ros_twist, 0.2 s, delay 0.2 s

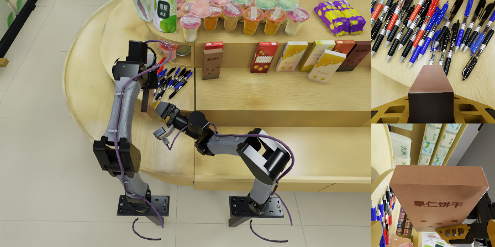R 312 164 241, 50 86 9, -28 6 96, 93. L 416 200 286, 57 -4 -82, -7 -100 0, 22. Camera -162 34 944, 51 3 -86, 1 -100 -2

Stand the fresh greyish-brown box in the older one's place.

right_twist: {linear: {x: 0.000, y: 0.000, z: 0.000}, angular: {x: 0.00, y: 0.00, z: 0.00}}
right_gripper: {position: 0.093}
left_twist: {linear: {x: 0.000, y: 0.000, z: 0.000}, angular: {x: 0.00, y: 0.00, z: 0.00}}
left_gripper: {position: 0.000}
